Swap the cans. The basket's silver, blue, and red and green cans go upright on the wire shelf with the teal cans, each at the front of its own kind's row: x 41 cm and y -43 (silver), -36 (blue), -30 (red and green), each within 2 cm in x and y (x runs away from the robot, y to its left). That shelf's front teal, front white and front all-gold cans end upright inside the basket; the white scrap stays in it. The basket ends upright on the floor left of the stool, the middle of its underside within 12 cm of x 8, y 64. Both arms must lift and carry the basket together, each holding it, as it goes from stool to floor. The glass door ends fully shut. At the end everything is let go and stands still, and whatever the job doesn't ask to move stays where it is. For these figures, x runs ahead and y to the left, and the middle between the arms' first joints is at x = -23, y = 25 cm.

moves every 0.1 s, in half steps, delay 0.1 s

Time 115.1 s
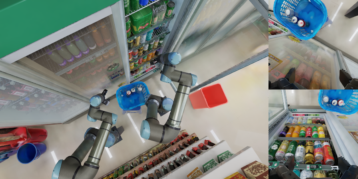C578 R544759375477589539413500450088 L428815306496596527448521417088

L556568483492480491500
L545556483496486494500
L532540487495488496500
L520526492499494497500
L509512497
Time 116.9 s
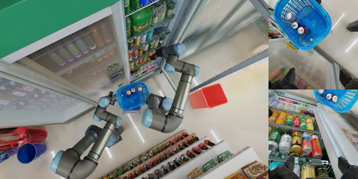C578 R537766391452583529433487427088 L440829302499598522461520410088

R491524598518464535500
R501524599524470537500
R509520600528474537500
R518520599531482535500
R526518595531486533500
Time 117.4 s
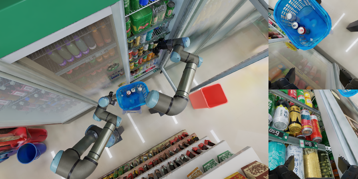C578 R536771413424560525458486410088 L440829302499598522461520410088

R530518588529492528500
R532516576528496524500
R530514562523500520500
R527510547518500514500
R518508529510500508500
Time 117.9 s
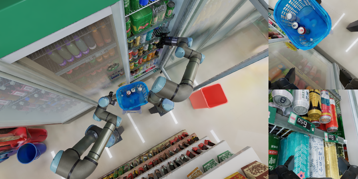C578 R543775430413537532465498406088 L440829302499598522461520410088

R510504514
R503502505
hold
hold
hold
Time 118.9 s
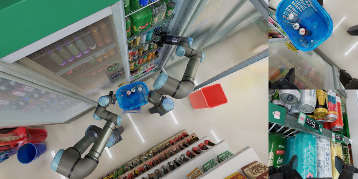C578 R543776435412534533465500406077 L442830304502598520468520407088

R482500523 L522514516497478484500
R482500523500498500500 L522514516495476484500
R481500525 L520514515497476484500
R482500523500496500500 L522516516495476484500
R480500523 L522516516497478484500
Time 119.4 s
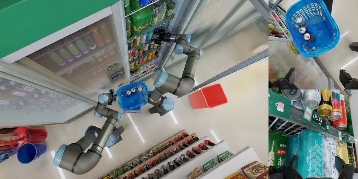C578 R539776440411534531467500406077 L447833307510598518488520403088

R481500521 L522516516495476484500
R479502520 L522514516495476484500
R479500520 L522514516495476484500
R475500517 L522514516495478484500
R474498515 L522514518496476486500
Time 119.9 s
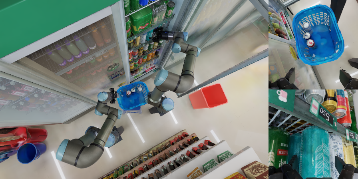C578 R535776445411534530468500405077 L452837311520596518509516402088

R471500512 L522514518494476485500
R472500510 L522514516497476484500
R481500506500500500460 L522514516495478484500
R493500502500500500460 L521516513495478484500
R498500499500500500460 L520516515495476484500
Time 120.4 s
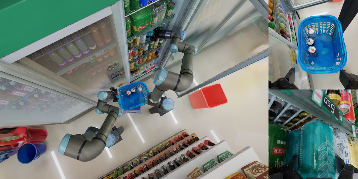C578 R529776447411534530468500405071 L457840315528594519528511405088

R498500499500500500460 L522514516497476484500
R498500499500500500460 L520516515497484491500
R498500499500500500460 L520516515497494495500
R500492500 L522516516
R500484500 L522514516
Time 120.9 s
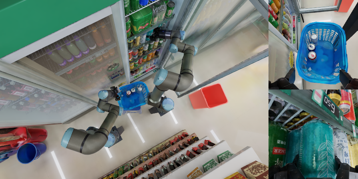C578 R529776447411534530468500405066 L461843319533592521541506409088

R500476500 L522514516
R500472500 L522514516
R506480489 L522516516
R513488481 L522516516
R521496475 L522516516
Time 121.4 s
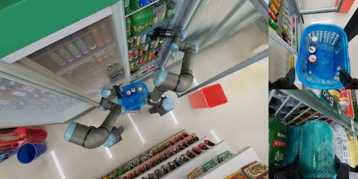C578 R530772446411534530468500405066 L466846323534592520540506409088

R521498475 L522514516
R519498475 L520514515
R517496474 L520514515
R517496474 L522514516
R518496472 L522514516
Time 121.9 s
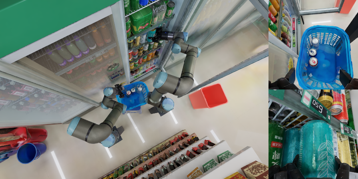C578 R534772441411534530468500405066 L471850326534592520540506409088

R516498471 L522516518
R514498471 L522516516
R513498473 L522516516
R514498471 L522514516
R514498471 L520514515
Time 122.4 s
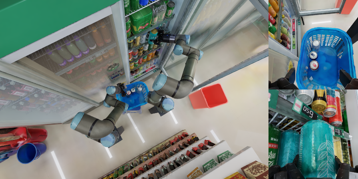C578 R537772435411534530468500405066 L475853330534592520540506409088

R514498471 L522514516
R508496482 L514510509
R508498484 L513510511
R508498484 L512510508
R510498482 L515510511
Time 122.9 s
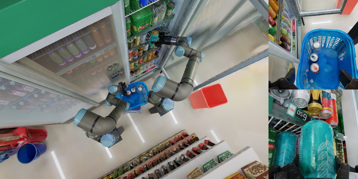C578 R539772430411534530468500405066 L479855333534592520540506409088

R512486477 L522496511
R514474471 L530482516
R516466463 L537474516
R516464465 L538470519
R511476478 L524480510
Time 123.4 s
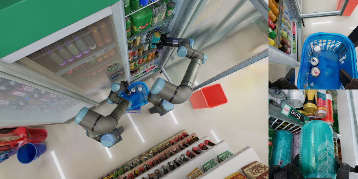C578 R542768423411534530468499405066 L485853336533592520540505409088

R505488491 L511490506
hold
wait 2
R492514493501496498490
R464558474500486494490
R426620442501472485490
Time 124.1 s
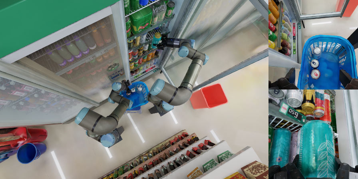C578 R542768421411535529469500405066 L487851338534592520540505409088

R392680406499460477490
R375716368500450473490
R370736331502442469490
R417652382502460482490
R427650364502460480490
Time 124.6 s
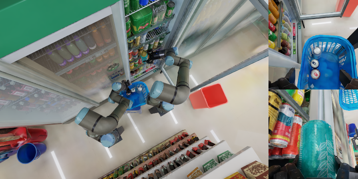C578 R518810395414551499504503400066 L487851338534592520540505409088

R433654339505456478490
R441638352502460482490
R461612363503462484490
R471604364505464485490
R469618332504458482490
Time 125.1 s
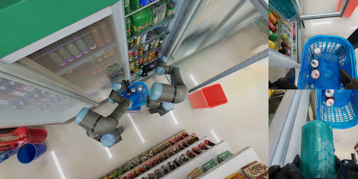C578 R506839364426563476533504406066 L487851338534592520540505409088

R488570395504474489490
R497530453501488496490
R500508487
hold
hold
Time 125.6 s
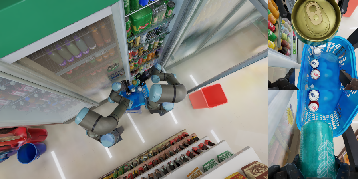C578 R503851346435568467548503412066 L487851338534592520540505409088

hold
L520486509
L542472520
L563454531
L568452535
L562454531
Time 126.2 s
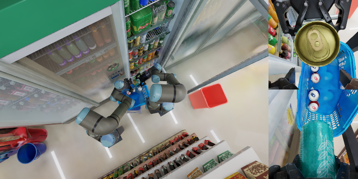C578 R503851346435568467548503412066 L495846341534592520540505409088

L553462526
L534476518
L525482513
L511494506500500500460
L506498502500500500460
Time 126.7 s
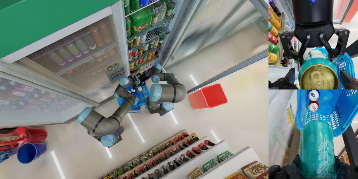C578 R503851346435568467548503412066 L504839346534592520540505409088

L499500502500500500460
L499500502500500500460
L500500500500500500460
L502500501500500500460
L502500501500500500460
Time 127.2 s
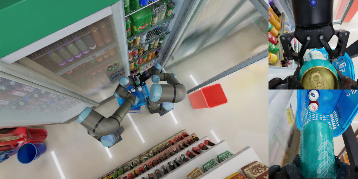C578 R503851346435568467548503412066 L504839346534592520540505409066

hold
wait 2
R499500502501500498514
R499500502501500498511
R500500500500500500511
R500498500500500500507
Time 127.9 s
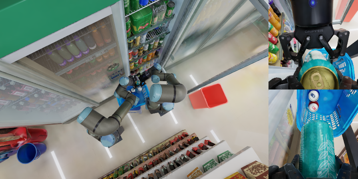C578 R503851346435568467548503412074 L504839346534592520540505409066

R513486506
R525472513
R550448527
R563434533
R572422545498510506500
